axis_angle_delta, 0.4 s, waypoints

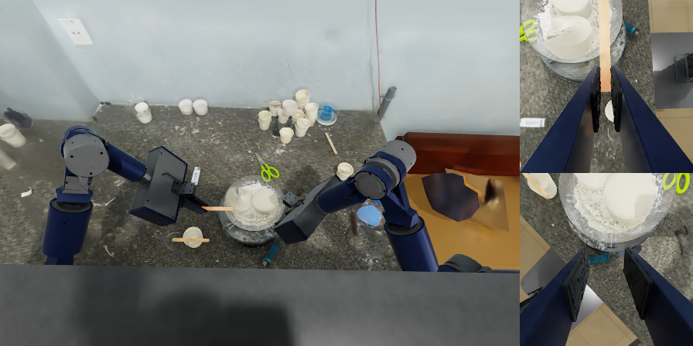R 360 -70 187, 18 31 -93, 74 -67 -9, 33. L 391 149 189, 1 -50 -86, -100 0 0, 8. Base. Head 0 57. Camera 120 2 780, 54 -1 -84, 1 -100 2

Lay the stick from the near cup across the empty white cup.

right position: -1.7 0.4 -0.8; rotation: -0.14 0.18 -0.97 27.3; gripper: 3.4
left position: -0.7 4.8 -1.4; rotation: 0.92 0.14 -0.36 1.1; gripper: 0.0
base: 0.0 0.0 0.0
head: 0.0 -0.1
